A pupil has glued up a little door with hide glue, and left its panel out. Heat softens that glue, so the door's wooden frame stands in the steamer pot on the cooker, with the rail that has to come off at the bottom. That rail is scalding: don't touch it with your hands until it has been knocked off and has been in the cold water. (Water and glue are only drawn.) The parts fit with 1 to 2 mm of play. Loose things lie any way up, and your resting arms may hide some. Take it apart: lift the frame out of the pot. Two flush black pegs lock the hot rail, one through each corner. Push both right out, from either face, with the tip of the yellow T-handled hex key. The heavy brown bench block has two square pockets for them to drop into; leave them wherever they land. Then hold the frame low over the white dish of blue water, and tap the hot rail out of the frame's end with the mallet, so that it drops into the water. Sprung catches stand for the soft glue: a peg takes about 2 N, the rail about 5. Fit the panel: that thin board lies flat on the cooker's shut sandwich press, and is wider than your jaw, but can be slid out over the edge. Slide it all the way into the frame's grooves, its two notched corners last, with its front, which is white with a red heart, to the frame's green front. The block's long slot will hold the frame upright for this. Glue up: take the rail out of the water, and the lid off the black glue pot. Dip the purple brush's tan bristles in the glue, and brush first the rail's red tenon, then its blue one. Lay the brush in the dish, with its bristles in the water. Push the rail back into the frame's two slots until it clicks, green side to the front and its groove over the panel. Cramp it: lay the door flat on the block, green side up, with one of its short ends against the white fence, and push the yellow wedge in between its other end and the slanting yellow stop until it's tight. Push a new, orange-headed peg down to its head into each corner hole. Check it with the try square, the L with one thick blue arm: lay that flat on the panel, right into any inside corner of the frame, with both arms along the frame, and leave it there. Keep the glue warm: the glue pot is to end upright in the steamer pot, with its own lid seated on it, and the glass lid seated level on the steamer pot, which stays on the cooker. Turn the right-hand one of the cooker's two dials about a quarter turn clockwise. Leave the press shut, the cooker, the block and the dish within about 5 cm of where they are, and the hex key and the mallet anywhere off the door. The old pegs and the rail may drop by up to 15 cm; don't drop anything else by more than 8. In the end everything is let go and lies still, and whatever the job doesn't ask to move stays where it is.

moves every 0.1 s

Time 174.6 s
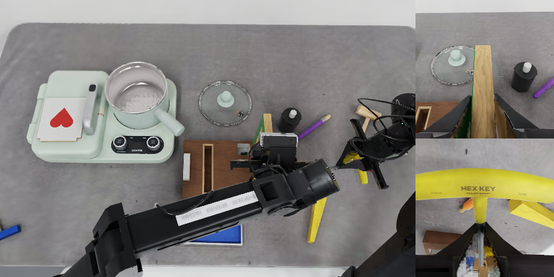C564 R587690323456589493521503402006 L537665329500550587600501500018

R517502480500491499495
R521506476500490499495
R527508471499489499495
R518504480500491499495
R516508481500491499495
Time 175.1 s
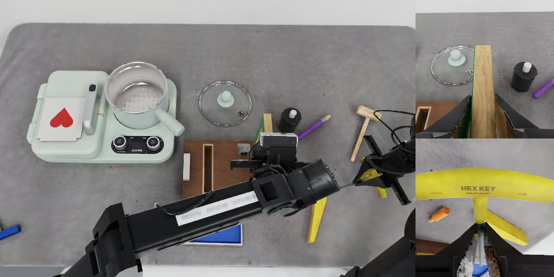C564 R596693314457590488532503405006 L537665329500550586600501500018

R520512478500490499495
R526516474499489499495
R518511483500491499495
R515515484500492499495
R516518483500492499495
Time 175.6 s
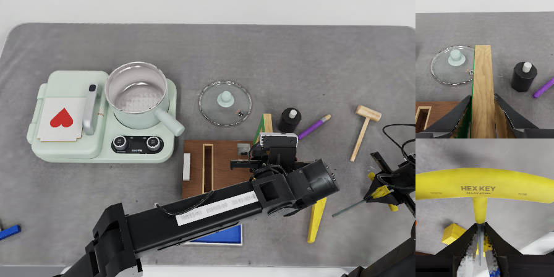C564 R604699305459590484543503410006 L537665329500550586600501500018

R519519482499492499495
R515515486500493499495
R509513490500494500495
R507513493500496500495
R506512494499497500495
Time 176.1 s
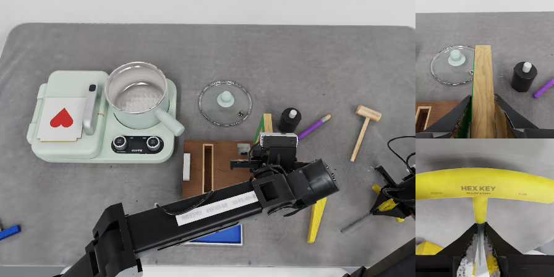C564 R609705300461590481549503413006 L537665329500550586600501500018

R505510495
R503509495499497500495
R503508495
R503508496
R504508496500498499495
